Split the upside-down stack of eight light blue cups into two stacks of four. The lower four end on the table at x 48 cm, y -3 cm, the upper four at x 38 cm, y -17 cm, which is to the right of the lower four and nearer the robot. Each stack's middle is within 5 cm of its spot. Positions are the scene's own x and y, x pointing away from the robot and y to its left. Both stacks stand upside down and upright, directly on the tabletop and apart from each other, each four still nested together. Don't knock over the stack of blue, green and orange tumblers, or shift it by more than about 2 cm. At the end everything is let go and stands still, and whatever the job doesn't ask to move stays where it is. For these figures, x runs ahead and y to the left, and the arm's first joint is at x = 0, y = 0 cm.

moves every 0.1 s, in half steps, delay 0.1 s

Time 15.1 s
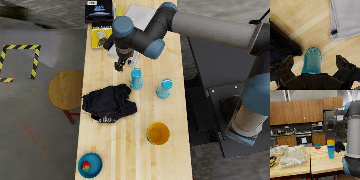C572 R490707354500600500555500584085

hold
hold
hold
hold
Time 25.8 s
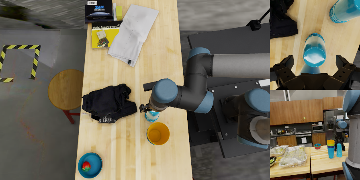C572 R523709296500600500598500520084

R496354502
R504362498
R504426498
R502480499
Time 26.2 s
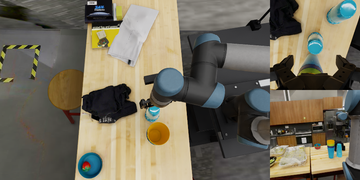C572 R523688296500600500598500520084

hold
hold
hold
hold
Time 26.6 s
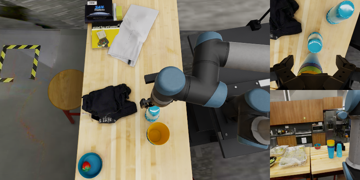C572 R523686296500600500598500520084

hold
hold
hold
hold
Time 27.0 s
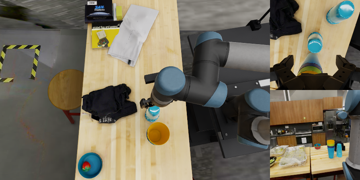C572 R523686296500600500598500520084

hold
hold
hold
hold
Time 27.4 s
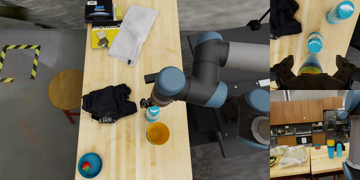C572 R523686296500600500598500520084

done
